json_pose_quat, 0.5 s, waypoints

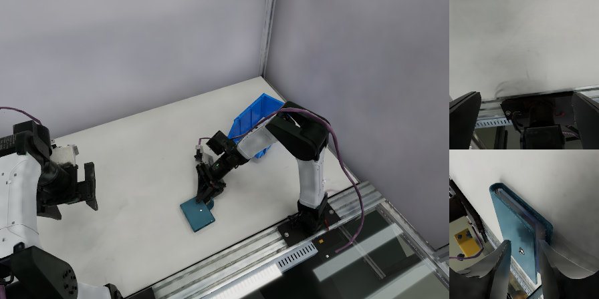R 226 -20 25, -6 80 -59, -1 -59 -81, 26. L 247 303 200, 16 -4 -99, -17 -99 1, 87. Camera -178 82 815, 56 -26 -79, -43 -90 0
{"right": {"position": [0.226, -0.020, 0.025], "rotation": [0.451, -0.892, -0.007, 0.028], "gripper": 0.026}, "left": {"position": [0.247, 0.303, 0.200], "rotation": [0.012, 0.993, -0.084, 0.081], "gripper": 0.087}}

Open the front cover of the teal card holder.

{"right": {"position": [0.235, -0.015, 0.031], "rotation": [0.455, -0.890, -0.013, 0.018]}, "left": {"gripper": 0.088}}
